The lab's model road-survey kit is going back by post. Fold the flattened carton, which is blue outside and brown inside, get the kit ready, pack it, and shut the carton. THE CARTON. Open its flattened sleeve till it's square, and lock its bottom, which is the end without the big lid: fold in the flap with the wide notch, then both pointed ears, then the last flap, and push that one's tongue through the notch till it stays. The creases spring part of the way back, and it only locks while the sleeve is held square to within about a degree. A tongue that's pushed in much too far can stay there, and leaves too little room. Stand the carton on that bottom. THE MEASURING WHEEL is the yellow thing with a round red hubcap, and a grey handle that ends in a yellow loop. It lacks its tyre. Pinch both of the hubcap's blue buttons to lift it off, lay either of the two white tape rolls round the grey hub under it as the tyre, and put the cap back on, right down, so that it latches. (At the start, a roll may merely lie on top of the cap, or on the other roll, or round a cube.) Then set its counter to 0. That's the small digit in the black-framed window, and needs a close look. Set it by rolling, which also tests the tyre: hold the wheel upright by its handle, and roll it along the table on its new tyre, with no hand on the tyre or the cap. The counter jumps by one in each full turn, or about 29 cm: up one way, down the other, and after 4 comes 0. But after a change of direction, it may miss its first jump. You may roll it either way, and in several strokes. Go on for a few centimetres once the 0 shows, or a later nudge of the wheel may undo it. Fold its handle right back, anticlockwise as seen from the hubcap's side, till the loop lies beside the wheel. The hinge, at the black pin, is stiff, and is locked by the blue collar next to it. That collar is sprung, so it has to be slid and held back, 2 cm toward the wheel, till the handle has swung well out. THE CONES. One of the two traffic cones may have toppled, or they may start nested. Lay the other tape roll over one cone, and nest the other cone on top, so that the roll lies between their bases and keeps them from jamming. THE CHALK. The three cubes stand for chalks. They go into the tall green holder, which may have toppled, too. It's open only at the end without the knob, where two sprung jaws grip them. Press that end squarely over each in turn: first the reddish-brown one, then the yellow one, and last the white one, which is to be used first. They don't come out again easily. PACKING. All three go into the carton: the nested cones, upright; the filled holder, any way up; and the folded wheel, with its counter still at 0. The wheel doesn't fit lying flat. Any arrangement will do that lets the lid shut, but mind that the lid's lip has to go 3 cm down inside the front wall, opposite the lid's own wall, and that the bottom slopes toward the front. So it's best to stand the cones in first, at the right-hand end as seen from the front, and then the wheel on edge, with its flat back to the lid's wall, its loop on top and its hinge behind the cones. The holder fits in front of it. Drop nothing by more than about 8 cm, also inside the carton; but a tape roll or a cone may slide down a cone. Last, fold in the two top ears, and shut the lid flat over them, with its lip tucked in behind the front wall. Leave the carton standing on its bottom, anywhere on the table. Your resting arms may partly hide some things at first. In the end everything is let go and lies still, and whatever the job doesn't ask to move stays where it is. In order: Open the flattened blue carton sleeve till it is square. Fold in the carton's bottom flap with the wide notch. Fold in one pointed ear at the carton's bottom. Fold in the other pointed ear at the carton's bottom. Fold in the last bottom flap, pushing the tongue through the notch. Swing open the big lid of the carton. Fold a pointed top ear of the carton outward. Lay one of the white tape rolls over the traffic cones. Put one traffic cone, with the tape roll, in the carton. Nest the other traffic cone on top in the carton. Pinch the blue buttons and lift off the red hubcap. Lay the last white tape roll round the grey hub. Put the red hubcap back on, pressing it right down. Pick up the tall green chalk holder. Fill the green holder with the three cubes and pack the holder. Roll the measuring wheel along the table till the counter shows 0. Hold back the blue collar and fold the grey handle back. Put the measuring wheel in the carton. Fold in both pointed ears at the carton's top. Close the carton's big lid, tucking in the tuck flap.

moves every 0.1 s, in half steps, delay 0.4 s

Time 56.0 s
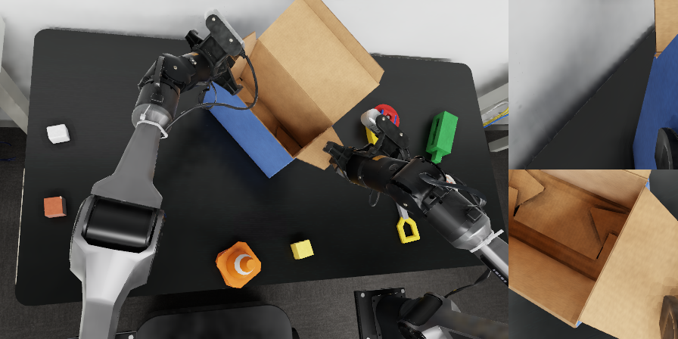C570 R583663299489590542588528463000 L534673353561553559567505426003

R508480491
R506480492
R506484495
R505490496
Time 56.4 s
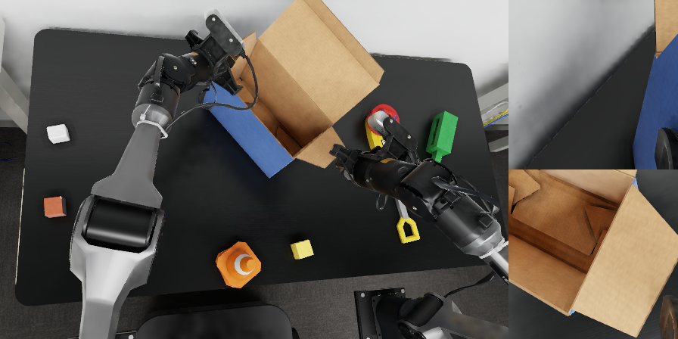C570 R585660297489590542589528463000 L534673353561553559567505426003

R503494497
R502494499
R502494499
R502494499
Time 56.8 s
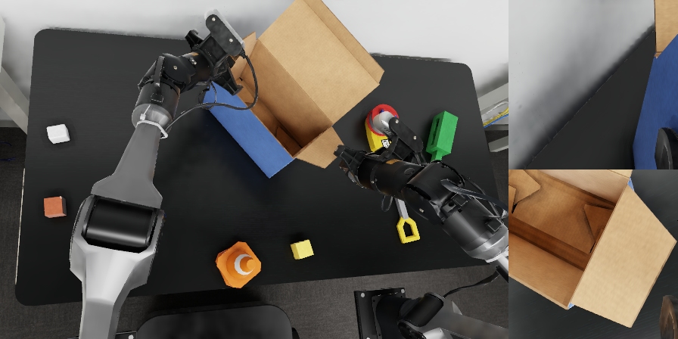C570 R585658296489590542589528463000 L534673353561553559567505426003

R502496499
R502496499
R502496499
R502496499
R500496500
R500496500
hold
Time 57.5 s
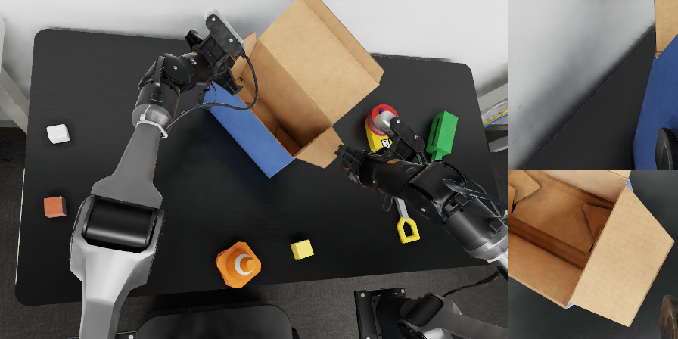C570 R586658296489590541588528462000 L534673353561553559567505426003

hold
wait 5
R535486531507502496514 L500500500500500500523
R571472561515504496507 L500500500500500500523
R602472577518504493505 L500486500499500498521
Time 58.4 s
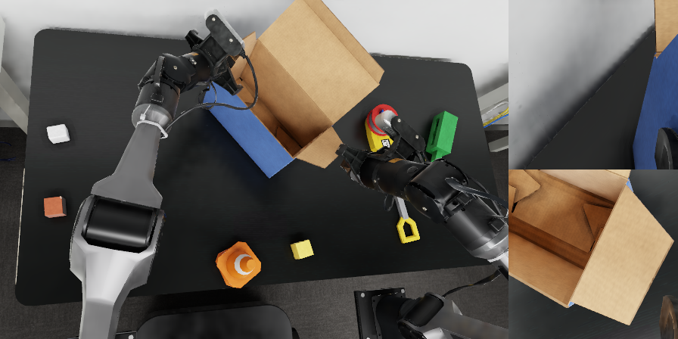C570 R586657296489591541588528462000 L534673353561553559567505426003

R613478578518504490500 L503470500497498497507
R617502564510504487500 L500458497497498497508
R620522555503504485500 L499444496498498494506
R620548539496502485507 L486426483501498492506
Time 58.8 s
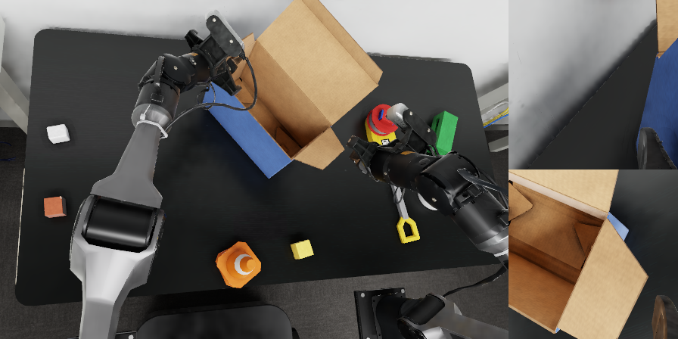C570 R593656302492590543588527461007 L533673353561554558566507425025

R620568526489502486507 L473412473502498490500
R620582508483504488507 L461404462502496493500
R618586496478504489500 L451406460502494493500
R621582486481504492506 L440404449496490493500
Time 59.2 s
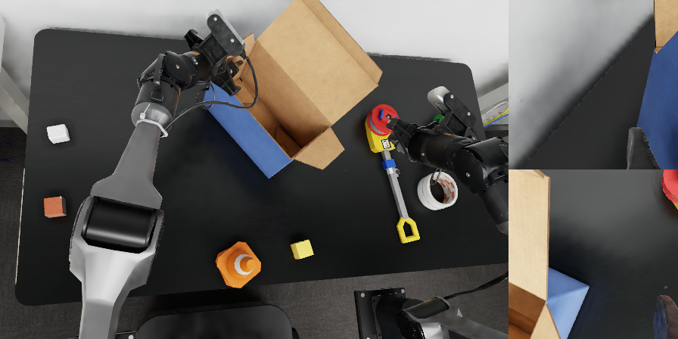C570 R614655311500588548588523458008 L533672352560557557565507424035

R621578481482504494500 L434400438492488491500
R625570476485504494500 L424402426488482492500
R625564470488506495500 L419408417485478494500
R625558460489506496500 L414424410483472495500
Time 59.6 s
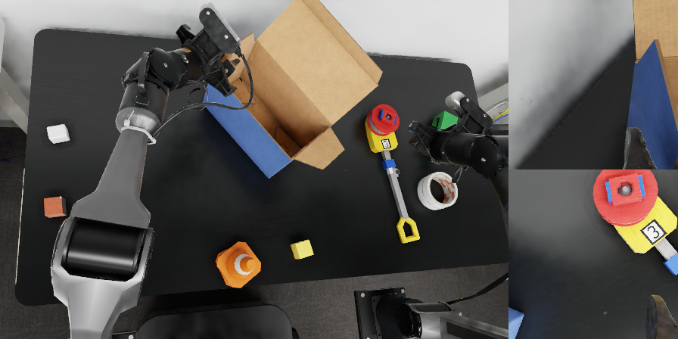C570 R637667312508592538588511453019 L527660345560556557565507424037

R624556453491506495500 L408440407482468497500
R617558441489506496500 L406458404482464500500
R612562432489506499500 L405470402480462501500
R600568420488506502500 L405480400480458501500
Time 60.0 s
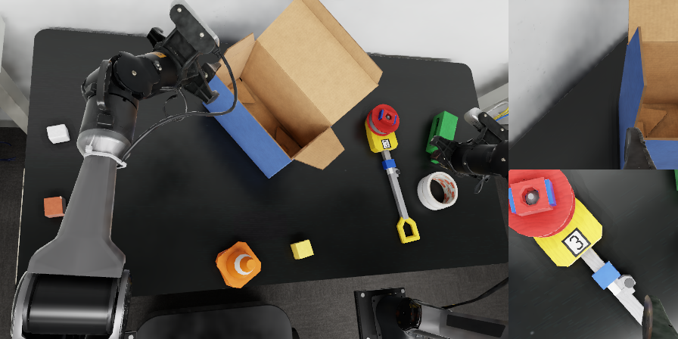C570 R656675308512594531586506449021 L516649334556560557570502429037

R594572413487506503500 L406484398482456500500
R557554440490504503500 L411488394483456501500
R526532471 L416490391486456501500
R502516493 L423494387487454500500
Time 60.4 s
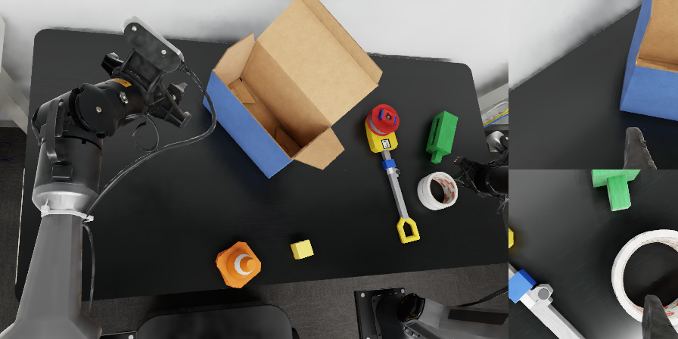C570 R676683298515596525584501445021 L500644318544568559581498442037

R497512500 L425496386487452500500
R497512500 L429504385490450500500
R497512500 L429508385491448502500
R497512500 L431516384493448504500
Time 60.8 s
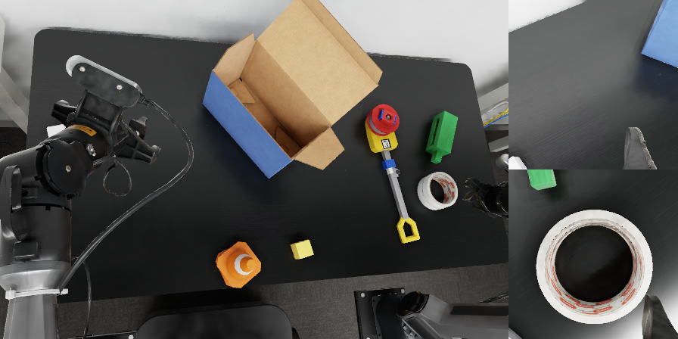C570 R685689288514597520582500443021 L484644298525577559593497464037

R497512500 L433520384493446504500
R497512500 L455512423497462500500
R497510500 L477500462500476497500
R497508500 L494492492505488496500
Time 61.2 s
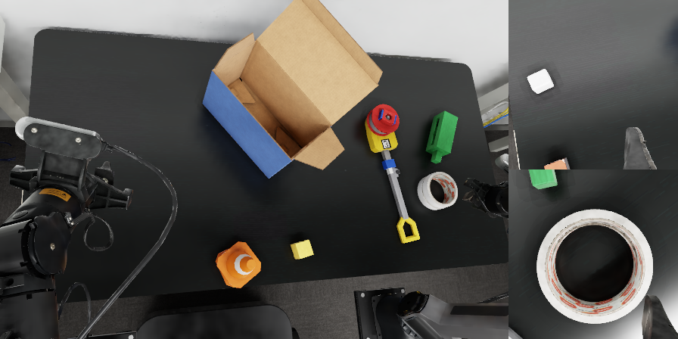C570 R685689289514597520583500444021 L474646281509581558599499486037

R497504500 L500488500506492498500
L500488500506494495500
L501488502506494495500
L504488502506496495500
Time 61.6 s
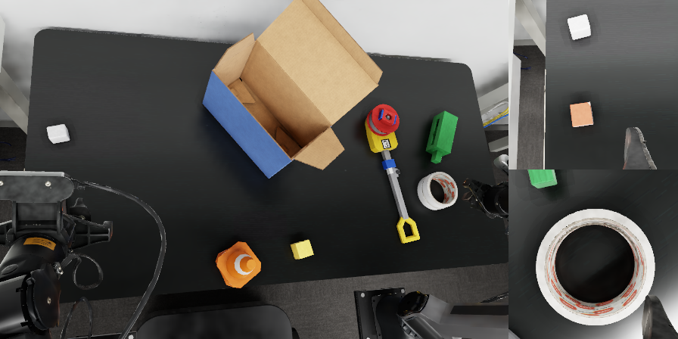C570 R685690288513597520582500443021 L467649269497584555600501503037

L505488503506496495500
L504488502506496495500
L504488502506496495500
L504488502506496495500
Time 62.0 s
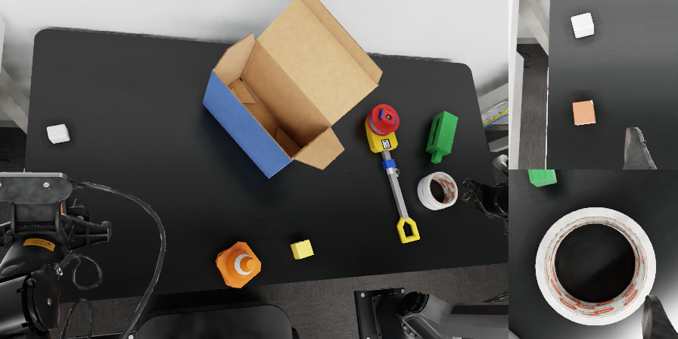C570 R685691288513597520582500443021 L466649269496584555600502504037

L505488503506496495500
L504488502506496495500
L504490502506496495500
L504490502505496496500
L504490502505496496500
L503490503505496496500
L503492503505496496500
R504524505 L503490503505496496500
R506542511 L503492503505496496500
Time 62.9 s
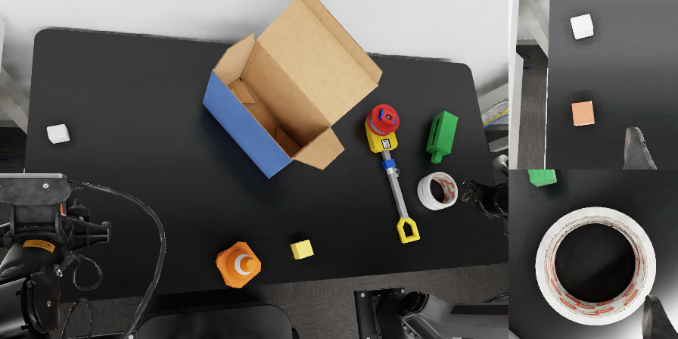C570 R685691288513597520582500443021 L467649269496583555600501505037

R507552512 L501490502505496496500
R506536508 L503490503505496496500
R505528506 L503492503505496496500
R505526506 L503490503505496496500
R505526506 L503490503505496496500
R504524505 L503490503505496496500
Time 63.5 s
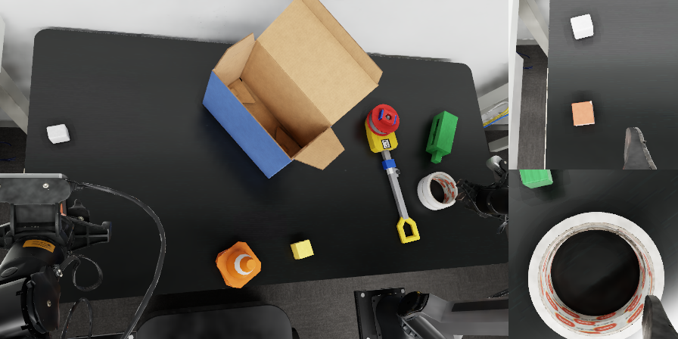C570 R686697290513597519583500444021 L467649269496583555600501505037

R504520505 L503492503505496496500
R503520503 L503492503505496496500
R503520503 L503490503505496496500
R503520503 L503490503505496496500
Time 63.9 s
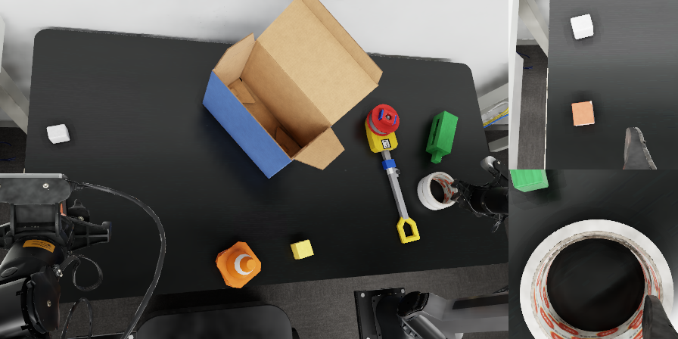C570 R687701290513597520583500444021 L467649269496583555600501505037

R503514503 L503490503505496496500
R501508502 L503492503505496496500
L501490502505496496500
L501492502505496496500
